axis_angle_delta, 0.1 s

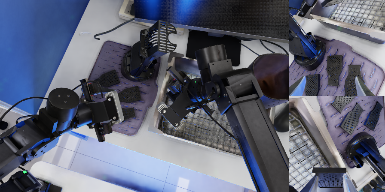R 379 -24 158, 8 45 -89, 36 82 45, 34. L 302 136 148, 61 -50 -61, -78 -50 -37, 68. Camera 165 -1 771, 28 9 -96, 29 -96 -1

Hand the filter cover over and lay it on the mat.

right position: -2.0 2.1 1.8; rotation: 0.58 0.81 -0.04 11.6; gripper: 1.9
left position: 0.9 -0.5 1.5; rotation: -0.45 -0.87 -0.21 9.0; gripper: 6.9
